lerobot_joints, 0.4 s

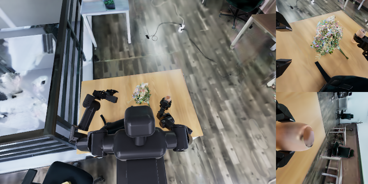R joints -8 -27 51 -66 -45 -28 -56, 492 -319 81, 83 -49 -27, -51 -86 0, 58. L joints -11 43 -15 -111 -26 -4 -74, 465 181 286, 33 -51 -79, -76 35 -55, 59. Camera -156 6 1469, 48 -2 -88, -6 -100 -1
{"right_j1.pos": -8.4, "right_j2.pos": -26.6, "right_j3.pos": 50.8, "right_j4.pos": -66.1, "right_j5.pos": -44.7, "right_j6.pos": -27.6, "right_j7.pos": -55.9, "right_grip.pos": 54, "left_j1.pos": -11.5, "left_j2.pos": 42.6, "left_j3.pos": -14.6, "left_j4.pos": -110.7, "left_j5.pos": -26.1, "left_j6.pos": -4.5, "left_j7.pos": -74.2, "left_grip.pos": 55}

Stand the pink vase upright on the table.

{"right_j1.pos": -8.8, "right_j2.pos": -24.9, "right_j3.pos": 50.7, "right_j4.pos": -62.5, "right_j5.pos": -44.6, "right_j6.pos": -29.2, "right_j7.pos": -54.5, "right_grip.pos": 15, "left_j1.pos": -11.5, "left_j2.pos": 42.6, "left_j3.pos": -14.6, "left_j4.pos": -110.7, "left_j5.pos": -26.1, "left_j6.pos": -4.5, "left_j7.pos": -74.2, "left_grip.pos": 56}
